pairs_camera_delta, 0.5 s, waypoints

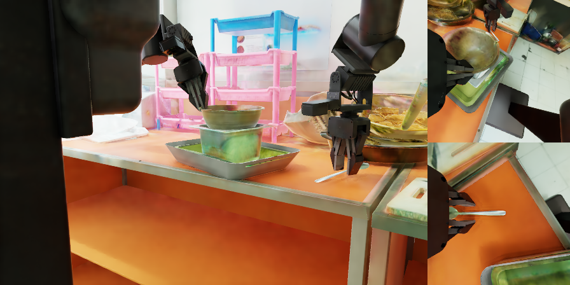R 318 59 834, 0 98 19, -42 -17 89, 35. L -35 -104 956, 30 94 -16, -90 34 26, 7. Camera 240, 0 -98 -19

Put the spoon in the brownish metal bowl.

R: position x=+0 y=+8 z=+1 rotation rx=-0.1 ry=-0.1 rz=-0.1 grip=-35 | L: position x=+0 y=+5 z=+1 rotation rx=-0.1 ry=+0.0 rz=+0.2 grip=+11
